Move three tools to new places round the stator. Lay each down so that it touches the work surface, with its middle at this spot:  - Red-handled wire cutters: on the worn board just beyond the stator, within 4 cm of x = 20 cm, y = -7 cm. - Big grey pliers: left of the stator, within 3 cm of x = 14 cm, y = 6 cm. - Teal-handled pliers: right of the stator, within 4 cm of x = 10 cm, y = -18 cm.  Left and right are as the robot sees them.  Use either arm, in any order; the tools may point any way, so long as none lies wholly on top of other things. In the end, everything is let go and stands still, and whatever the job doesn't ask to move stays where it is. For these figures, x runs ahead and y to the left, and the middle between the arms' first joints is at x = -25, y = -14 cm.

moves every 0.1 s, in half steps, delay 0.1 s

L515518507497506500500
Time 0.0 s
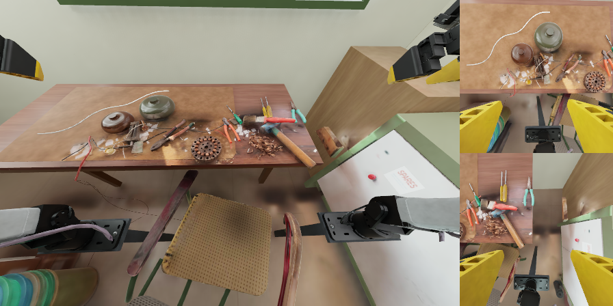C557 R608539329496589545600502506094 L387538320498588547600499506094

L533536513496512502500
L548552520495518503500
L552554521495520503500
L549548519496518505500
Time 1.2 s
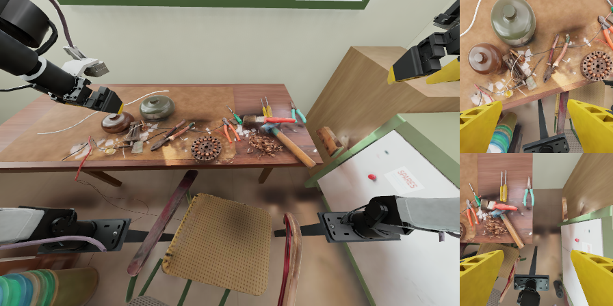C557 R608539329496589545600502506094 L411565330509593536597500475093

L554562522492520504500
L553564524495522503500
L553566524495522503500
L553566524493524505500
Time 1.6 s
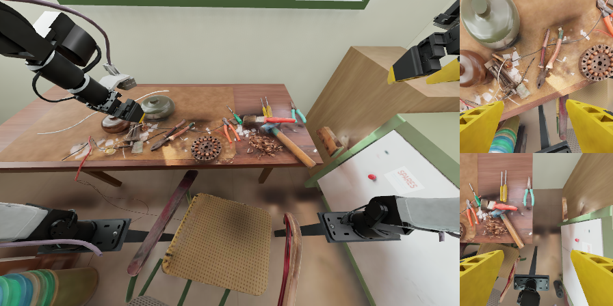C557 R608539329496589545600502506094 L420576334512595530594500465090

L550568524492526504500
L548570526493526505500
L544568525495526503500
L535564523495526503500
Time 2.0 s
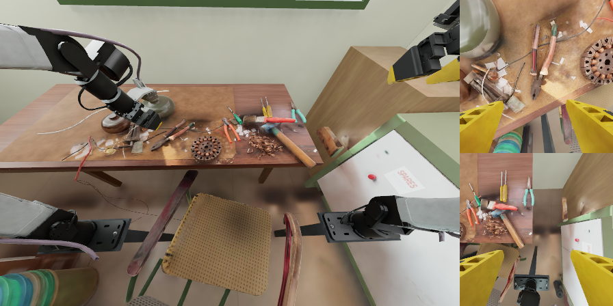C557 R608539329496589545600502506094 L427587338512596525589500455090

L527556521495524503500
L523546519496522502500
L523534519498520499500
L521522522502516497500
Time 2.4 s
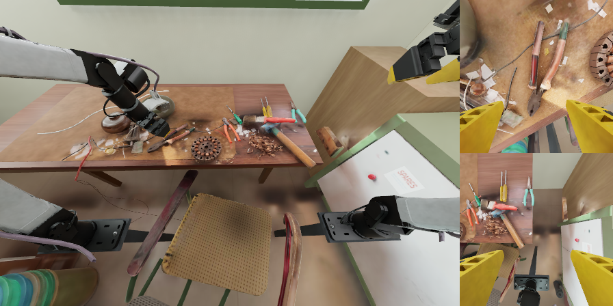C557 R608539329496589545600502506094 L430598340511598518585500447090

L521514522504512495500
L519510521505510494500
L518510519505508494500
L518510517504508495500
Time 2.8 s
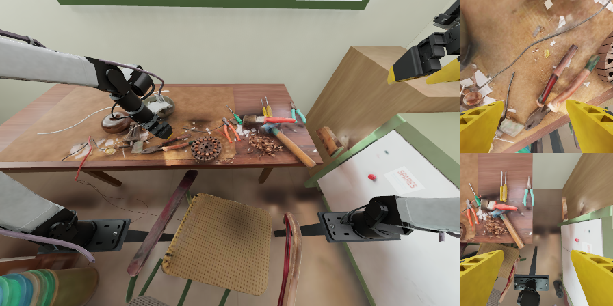C557 R608539329496589545600502506094 L431601342511598518583500445090

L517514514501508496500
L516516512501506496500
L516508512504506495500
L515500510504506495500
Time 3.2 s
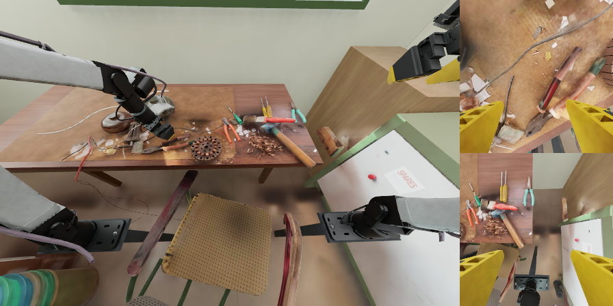C557 R608539329496589545600502506094 L431604343512598518583500444090

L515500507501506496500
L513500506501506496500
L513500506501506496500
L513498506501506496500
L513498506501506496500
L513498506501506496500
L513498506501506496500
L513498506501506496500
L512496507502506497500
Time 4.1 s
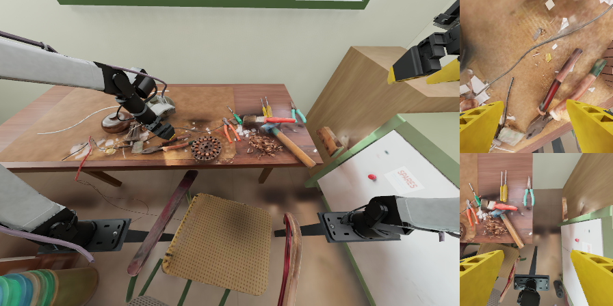C557 R608539329496589545600502506094 L432605343512598518583500444089

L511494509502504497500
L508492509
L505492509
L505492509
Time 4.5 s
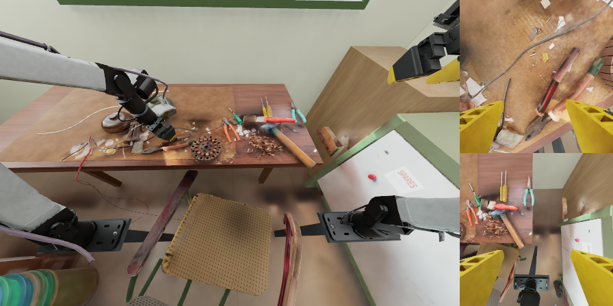C557 R608539329496589545600502506094 L432605343513598517582499443089

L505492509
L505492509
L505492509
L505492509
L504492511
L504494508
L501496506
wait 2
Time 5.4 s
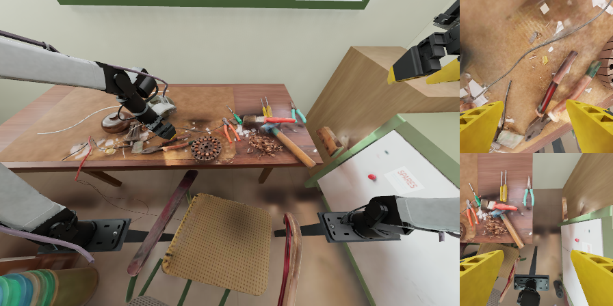C557 R608539329496589545600502506094 L433604344514597518582499442089

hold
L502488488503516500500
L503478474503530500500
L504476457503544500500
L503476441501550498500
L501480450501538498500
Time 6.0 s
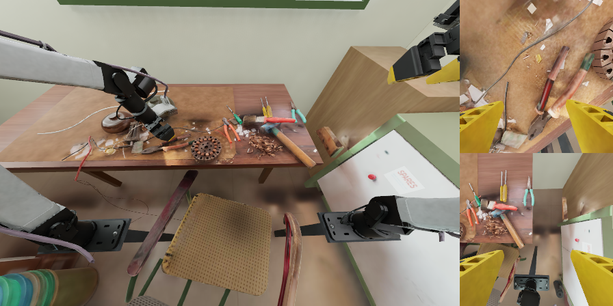C557 R608539329496589545600502506094 L434603342517597516573499432089

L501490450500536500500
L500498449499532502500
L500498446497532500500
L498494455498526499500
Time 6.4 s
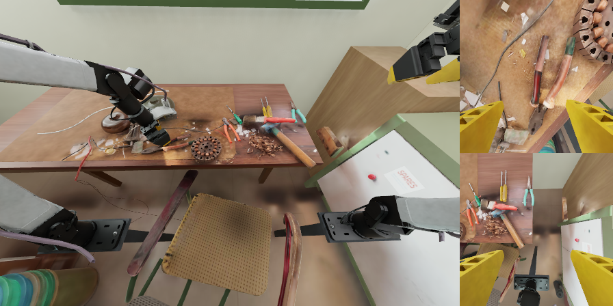C557 R608539329496589545600502506094 L434602337520597513560499420089

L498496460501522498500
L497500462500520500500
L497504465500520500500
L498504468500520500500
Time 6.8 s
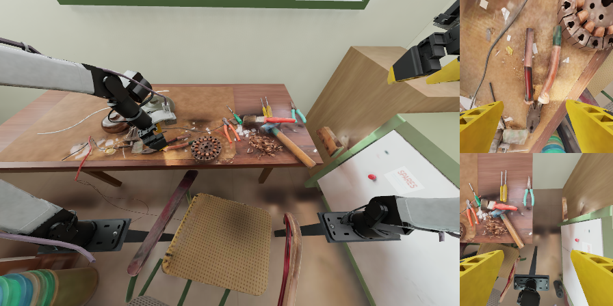C557 R608539329496589545600502506094 L434603333521597511550499414089

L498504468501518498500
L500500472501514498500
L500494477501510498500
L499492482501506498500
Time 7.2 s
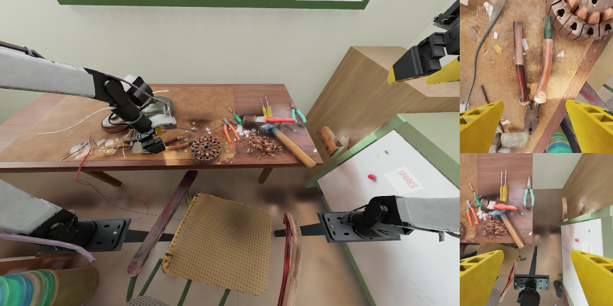C557 R608539329496589545600502506094 L434605331521597508543498410089

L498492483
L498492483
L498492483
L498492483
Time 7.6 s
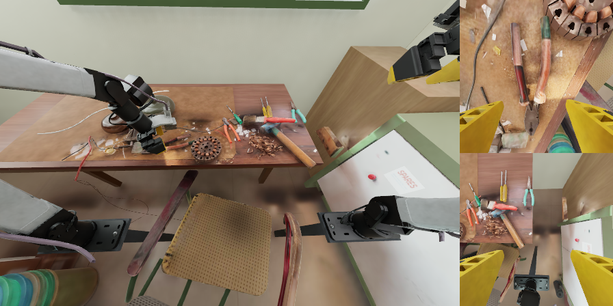C557 R608539329496589545600502506094 L435605330522597508542498409089

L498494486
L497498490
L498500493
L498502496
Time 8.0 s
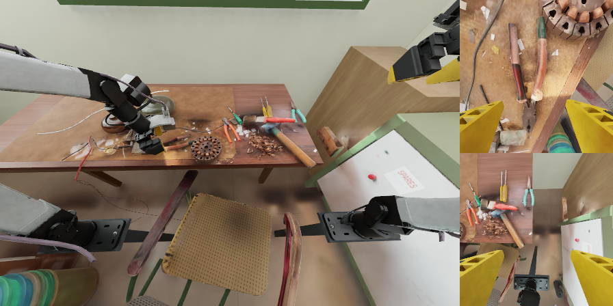C557 R608539329496589545600502506094 L434604329522597509541499409089

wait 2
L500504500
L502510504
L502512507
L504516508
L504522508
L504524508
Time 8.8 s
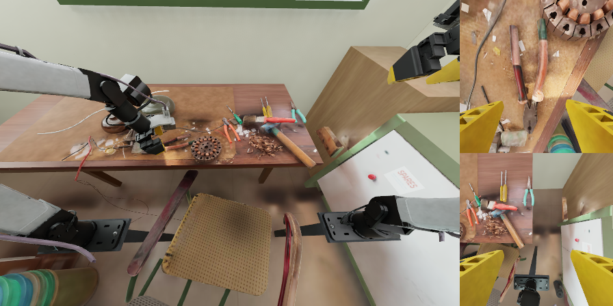C557 R608539329496589545600502506094 L435604330523597510541500409089

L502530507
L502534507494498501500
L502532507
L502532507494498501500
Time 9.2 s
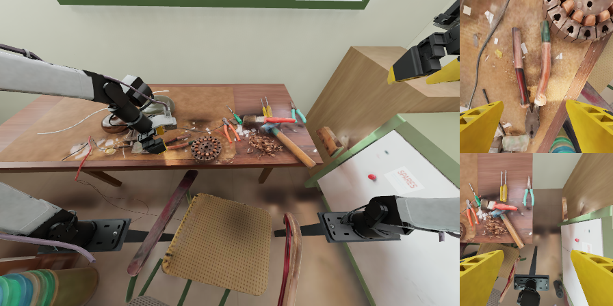C557 R608539329496589545600502506094 L435605331523597511541501409089

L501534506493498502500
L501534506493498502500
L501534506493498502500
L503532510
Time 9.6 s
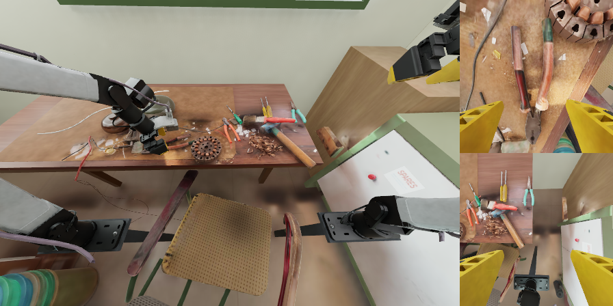C557 R608539329496589545600502506094 L436607332523597510541500409089

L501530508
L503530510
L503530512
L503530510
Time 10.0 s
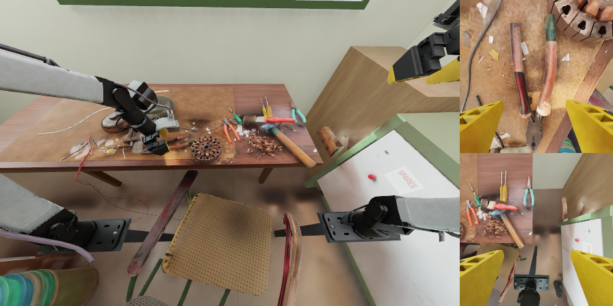C557 R608539329496589545600502506094 L436610333523597510541500409089

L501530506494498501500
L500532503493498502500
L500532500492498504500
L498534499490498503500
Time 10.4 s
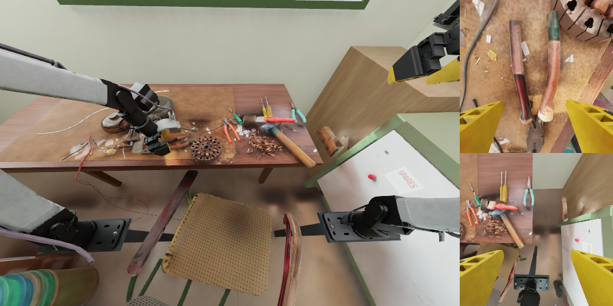C557 R608539329496589545600502506094 L436612333523597509541499409089

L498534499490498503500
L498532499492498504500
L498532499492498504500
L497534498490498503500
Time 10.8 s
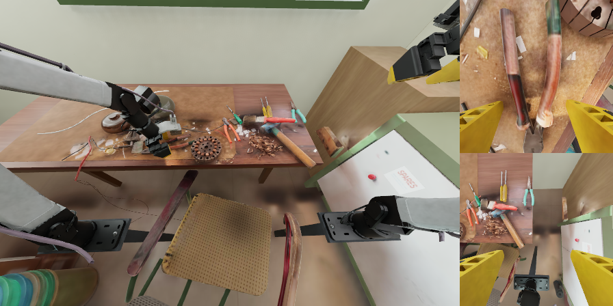C557 R608539329496589545600502506094 L436614332522597507541497409089

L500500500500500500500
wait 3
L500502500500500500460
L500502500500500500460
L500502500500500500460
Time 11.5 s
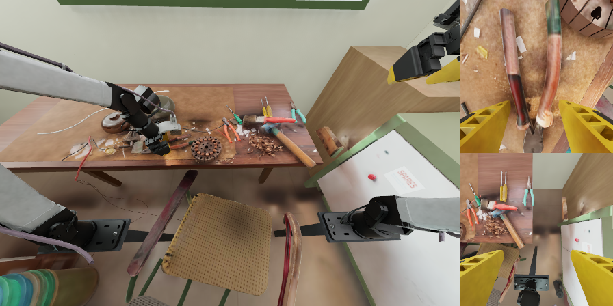C557 R608539329496589545600502506094 L436614332522597507541497409060

L500502500500500500460
L500502500500500500460
L500502500500500500460
hold
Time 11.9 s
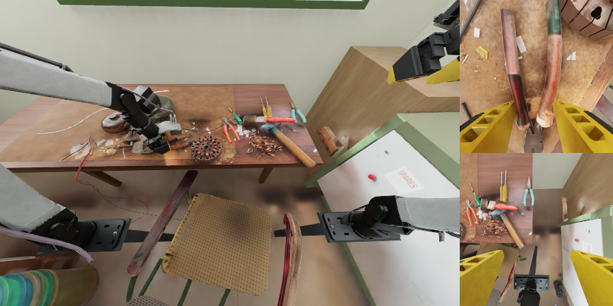C557 R608539329496589545600502506094 L436614332522597507541497409052

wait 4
L502486504504500498490
L503470510510500497490
L505442517518500494490
L508416525525500492490
L510406529522488492490
L511412524514476496490
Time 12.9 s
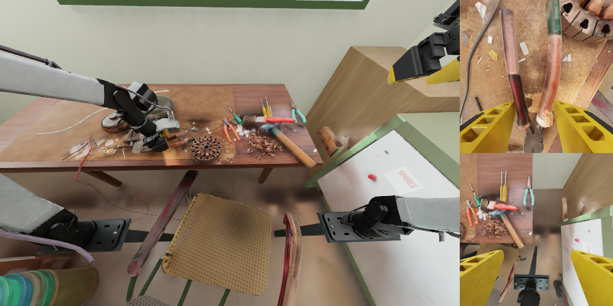C557 R608539329496589545600502506094 L436609333524596513541502409052

L518434529504462498490
L525440546504450498490
L527448560507442498490
L524462560503438500490
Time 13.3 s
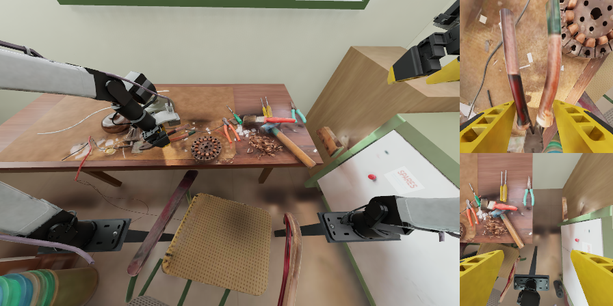C557 R608539329496589545600502506094 L439602334523596516553501415052

L520486555499438502490
L517500552498436503490
L513510548498436503490
L511510550499436502490
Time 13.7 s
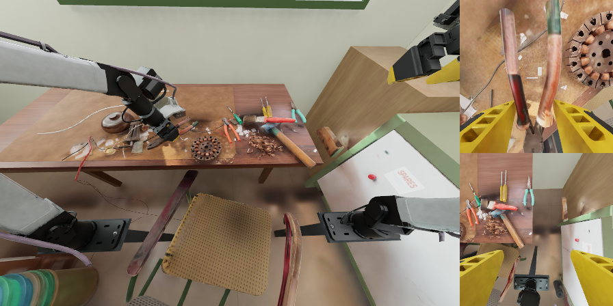C557 R608539329496589545600502506094 L444602339518597519573500432052

L507510549500438503490
L505508548503442502490
L504502544506450502490
L503498541506462502490
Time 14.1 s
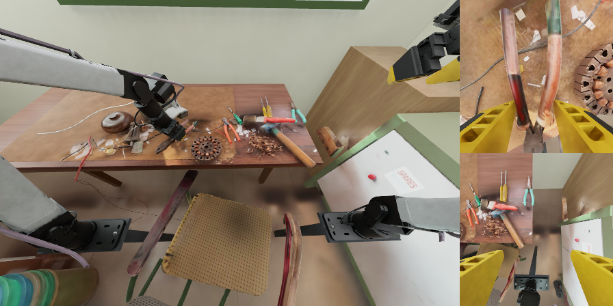C557 R608539329496589545600502506094 L445607341512598517588498453052

L503496541509470502490
L505496542509476502490
L504500539509478502490
L504500539508480503490
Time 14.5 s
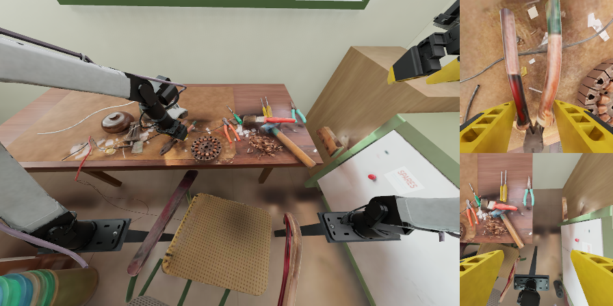C557 R608539329496589545600502506094 L446609342510598518593497464052

L503496538508484503490
L503488535510488503490
L501484534510490503490
L501482534510492503490
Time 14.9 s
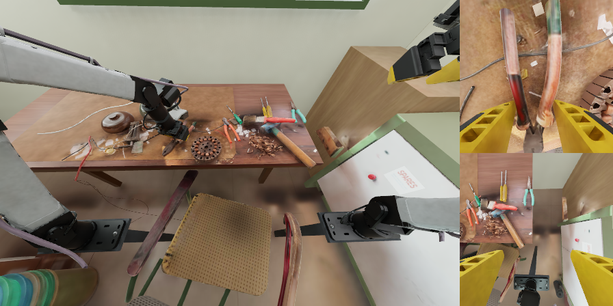C557 R608539329496589545600502506094 L446611343508598517595497469052

L501482531510494503490
L501482531510494503490
L501482531510494503490
L501484531510494503490
L501482531510494503490
L501484531509494505490
L499484530509494505490
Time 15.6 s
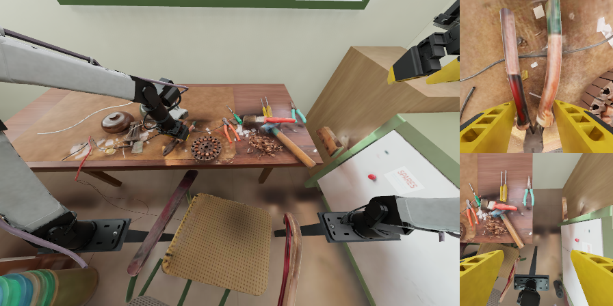C557 R608539329496589545600502506094 L446611343508598518595497469052

L501484531509494505490
L501482531510494503490
L501482531510494503490
L501484531509494505490
L499484530509494505490
L501484531509494502490
L502484530509494502490
L502484530509494502490
L502484530509494502490
L502484530509494502490
L502484530509494502490
L500486526508494503490
L498492516505496504490
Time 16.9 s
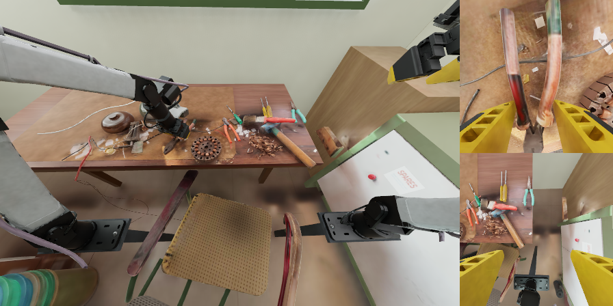C557 R608539329496589545600502506094 L446610345508598520595498470052

L497498508
L496500505
L498500503
hold
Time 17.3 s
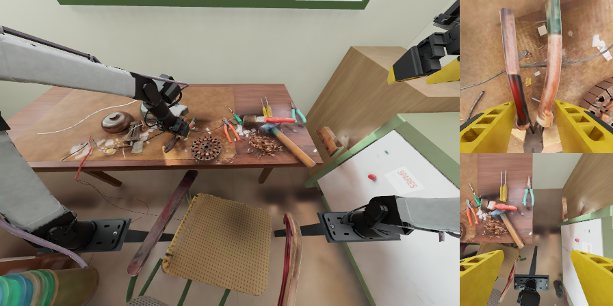C557 R608539329496589545600502506094 L446609346507597522596499471052

hold
L499504504
L499510507
L501512506
L501514508
L503512510
L503512510
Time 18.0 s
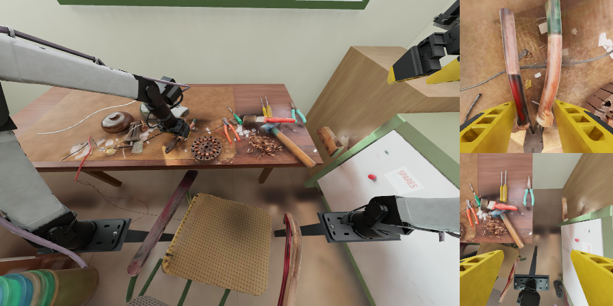C557 R608539329496589545600502506094 L446612347507598521596500471052

L503512510
L504514511
L504512511
L501514506
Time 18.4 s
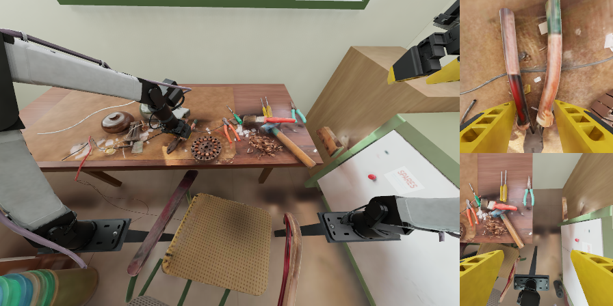C557 R608539329496589545600502506094 L447614348507597521596500471052

L498518499498500503490
L497522495
L495526493493500505490
L493532489491500505490
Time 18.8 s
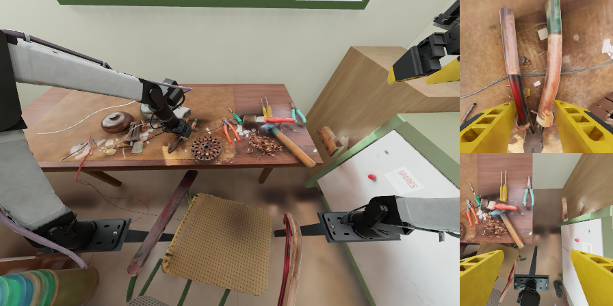C557 R608539329496589545600502506094 L447614349507597523596500471052

L493536489491500505490
L490542484489500507490
L488546480489500507490
L489550478487500507490
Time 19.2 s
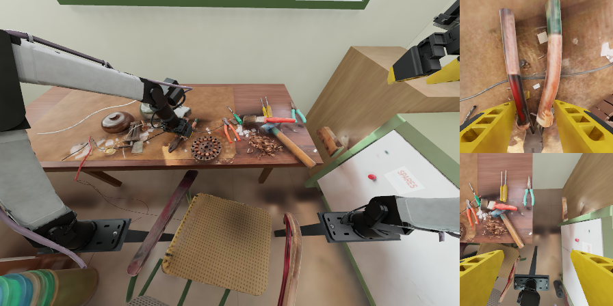C557 R608539329496589545600502506094 L448614350507597523596499471052

L500500500500500500490
hold
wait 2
R478510505 L500502497500500500534
R454520512502496501500 L500502497500500500534
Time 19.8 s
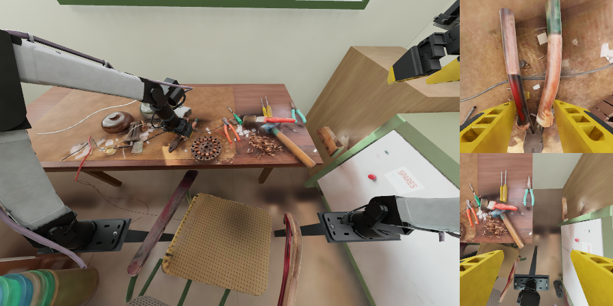C557 R608539329496589545600502506094 L448614350507597523596499471055

R435530517503496500495 L500486500503500500526
R429532515503498500495 L500472503505500497500
R433528513 L502458507508500496500
R436526513506504499500 L505436509513500493500
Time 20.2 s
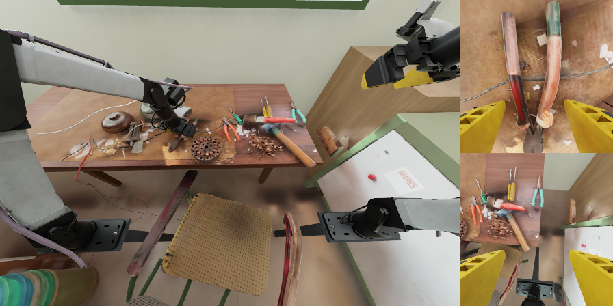C557 R596545332492589544599502513090 L448614350508597523596499471084

R435526514506506499500 L506416512520500491500
R432530515504504501500 L506406512522500489500
R458520510503506500500 L502432507515500494500
R458524510501506498493 L494440488508500496500
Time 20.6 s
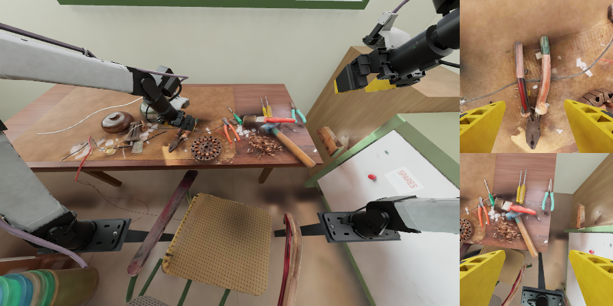C557 R584549335490588547599502516090 L449603353512594532596498471084

R448532517501506498493 L486440473
R431540522501502498500 L480426464
R455534515 L486440473
R458532515500504497500 L478446470
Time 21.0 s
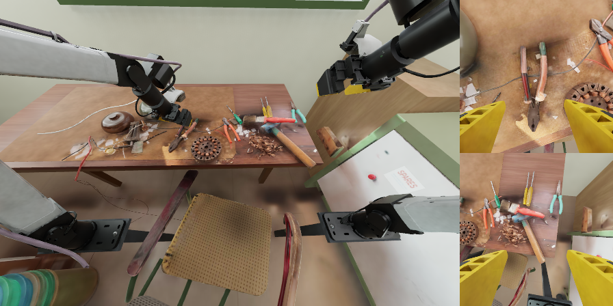C557 R574553338489587548598502518083 L448594350513593534596497471084

R447532519 L467452461
R431540522501500498500 L457440455
R455534515 L466454465
R456532514500504497493 L456466465
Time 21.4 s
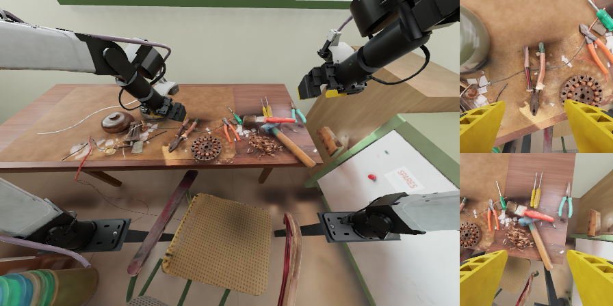C557 R565558340488587548598502520083 L446584346513592536596497471084

R445532518504502498493 L444476458493502502500
R429540522 L431470448493502502500
R453534514 L447478460
R455532515501502496500 L453480460
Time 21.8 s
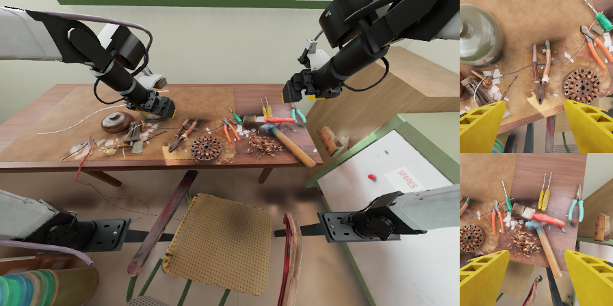C557 R555563343487587548598502522077 L439577342512592537596498473084

R444524522 L448488453492504501500
R426530525506498499500 L437486447492504501500
R447516522 L454490461493504499500
R444506525509502502493 L462490462494506498500
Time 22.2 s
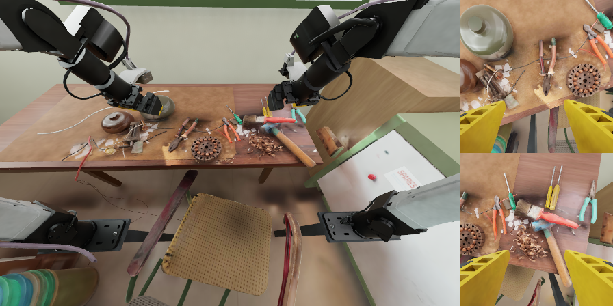C557 R546571344488588546597500524077 L431572338511592537596499473084

R434500532512502504493 L461494459493506499500
R416510535510498503500 L454488455493506499500
R443508524507500501500 L466494463494506498500
R442508525509500502500 L471498466494506498500
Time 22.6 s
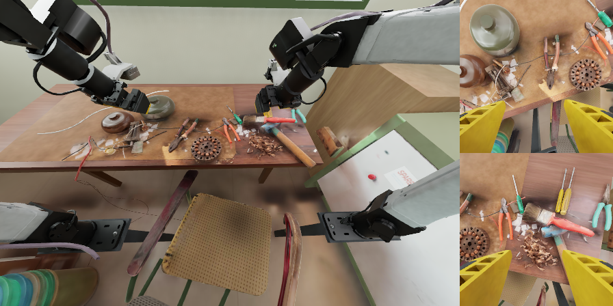C557 R536575347487587547596500527071 L425568335511592537596499473084

R432504530510500503500 L472500465491506498500
R414512534510498503500 L466496463491504498500
R440510524509500502500 L475496470495504496500
R440512524509500502495 L487500477498504496500
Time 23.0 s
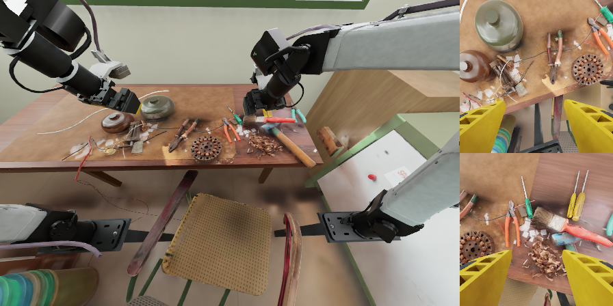C557 R527580350485587548596500529071 L421566332511593536596499473084

R434508529510500503495 L495506481497506498500
R417516534510500503500 L497510482494504498500
R440514521508500503500 L497512482494504498500
R441518522508500503500 L495512483494504498500
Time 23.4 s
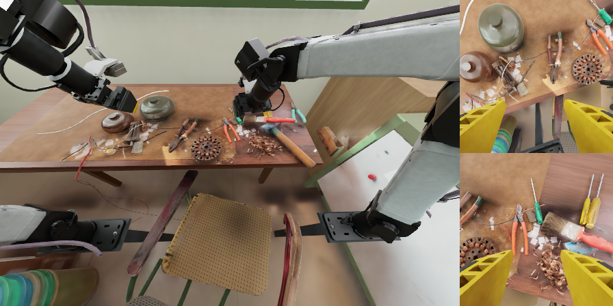C557 R517584353484586549595499531066 L420564332511592537596499472084

R438520527509500505500 L497512482494504498500
R425530530510498503500 L497512482494502498500
R436544523507498501500 L497512482494502498500
R450542521507498501500 L497512482494502498500
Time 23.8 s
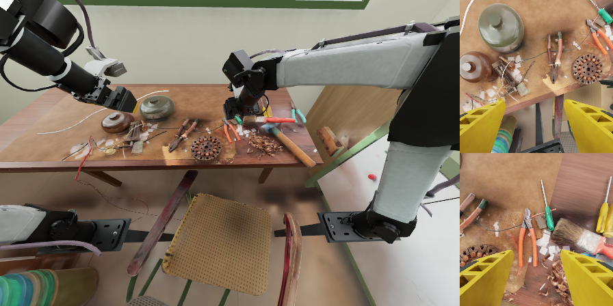C557 R508590356483585550594500533066 L420564332511592537596499472084

R461532520509500502500 L497512482494502498500
R467522519509500502500 L495512483494502498500
R472516516507500501500 L497512482494502498500
R476512514506500502500 L495512483494502498500
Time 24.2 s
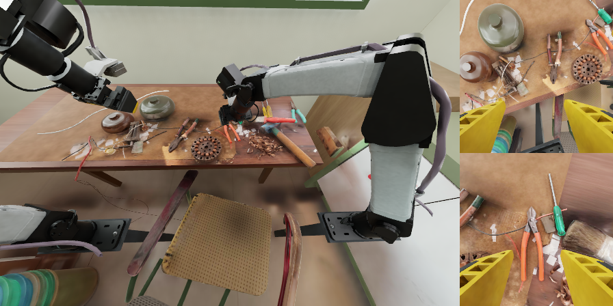C557 R504598358482585550594499534066 L420564332512592537596499472084

R477510513506500502500 L495514483494502498500
R480508512506500502500 L495514483494502498500
R481510511506500502500 L495514483494502498500
R481512511506500502500 L495512483494502498500
